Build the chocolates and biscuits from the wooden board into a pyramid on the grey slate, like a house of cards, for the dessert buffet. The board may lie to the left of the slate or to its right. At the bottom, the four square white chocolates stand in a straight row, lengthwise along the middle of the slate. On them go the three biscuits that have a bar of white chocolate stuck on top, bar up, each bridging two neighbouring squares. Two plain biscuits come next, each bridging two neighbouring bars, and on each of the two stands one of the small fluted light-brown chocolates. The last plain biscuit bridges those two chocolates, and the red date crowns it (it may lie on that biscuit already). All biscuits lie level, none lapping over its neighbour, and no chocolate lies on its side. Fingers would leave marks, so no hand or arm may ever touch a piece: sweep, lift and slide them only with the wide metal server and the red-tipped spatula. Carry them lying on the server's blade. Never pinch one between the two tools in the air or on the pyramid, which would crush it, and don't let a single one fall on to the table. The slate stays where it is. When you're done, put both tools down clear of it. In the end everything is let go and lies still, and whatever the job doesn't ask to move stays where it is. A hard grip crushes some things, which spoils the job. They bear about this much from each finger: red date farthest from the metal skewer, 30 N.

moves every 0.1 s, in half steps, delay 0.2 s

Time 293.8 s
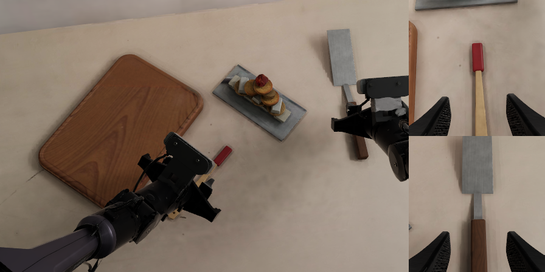C566 R576722359495569573600500507049 L496726326543571556577504436049

R502494498 L501482504
R502494500 L501482504
R500494500 L501482504
R500496498 L501484504
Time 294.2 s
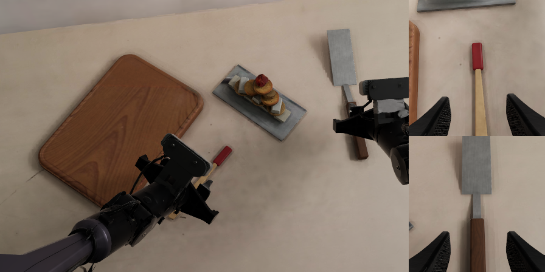C566 R577722359495568573600500507049 L496725325543571556577504436049

L501490504
L502494502
L502496502
L502496502
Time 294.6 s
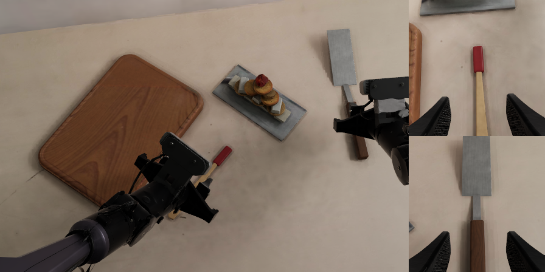C566 R577721359495568573600499507049 L496724326543571556577504436049

hold
hold
hold
hold
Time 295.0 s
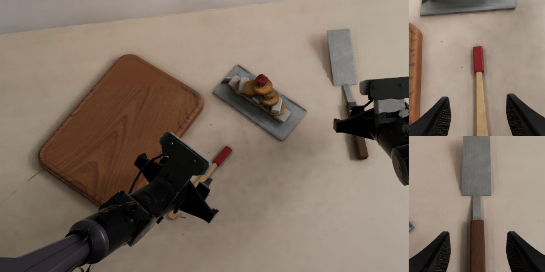C566 R577721359495568573600499507049 L496723326543571556577504436049

hold
hold
hold
hold
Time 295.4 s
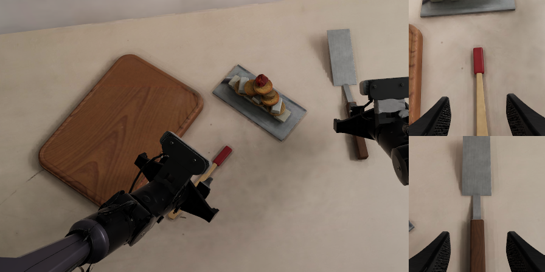C566 R577721359495568573600499507049 L496723326543570556577504436049

hold
hold
hold
hold
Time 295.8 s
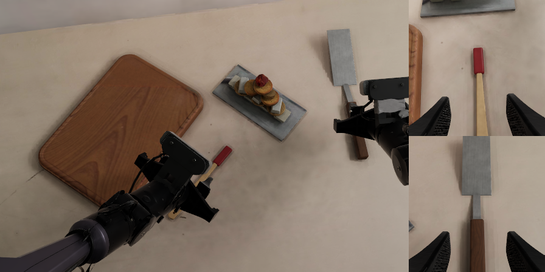C566 R577721359495568573600499507049 L496723326543570556577504436049

done
